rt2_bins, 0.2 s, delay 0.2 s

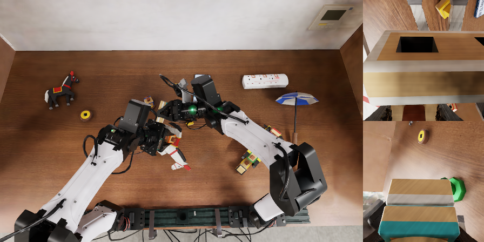R 329 78 183, 12 87 -48, 26 -49 -83, 31. L 251 56 157, 21 -60 -77, 83 -31 47, 31. Camera 14 29 860, 39 -2 -92, -2 -100 1

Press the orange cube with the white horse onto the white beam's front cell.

0 128 128 128 128 128 128 255 128 128 128 128 128 128 255
